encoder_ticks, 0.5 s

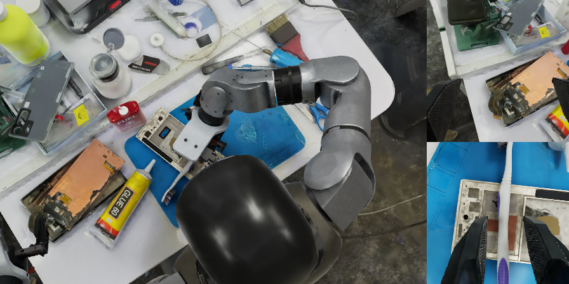R joints -54 -48 63 -13 15 25 58, 189 -20 32, -24 52 -82, 91 41 0, 29. L joints 0 48 51 -39 -2 80 -79, 233 285 174, 76 -29 -59, -34 -94 2, 82. Camera 36 41 1007, 15 -10 -98, -55 -83 0
1438,1506,2768,1896,2219,2337,2708,29,2045,2589,2629,1608,2029,2956,1153,82

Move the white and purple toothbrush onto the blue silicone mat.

1409,1486,2740,1850,2258,2383,2734,30,2045,2589,2629,1608,2029,2956,1153,82
